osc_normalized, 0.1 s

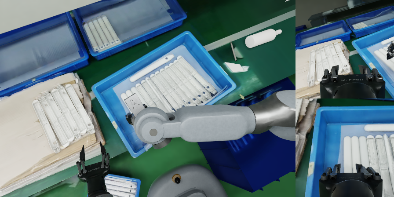R 547 96 76, 43 8 -90, 17 -99 0, 42. L 466 280 173, 87 -1 -49, -13 -97 -21, 56. Camera 364 103 760, 29 -12 -95, -41 -91 -1

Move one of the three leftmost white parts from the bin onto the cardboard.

[0.012, 0.004, -0.084, -0.004, -0.002, -0.001, 0.19, 0.000, 0.000, 0.000, 0.000, 0.000, 0.000, -0.10]
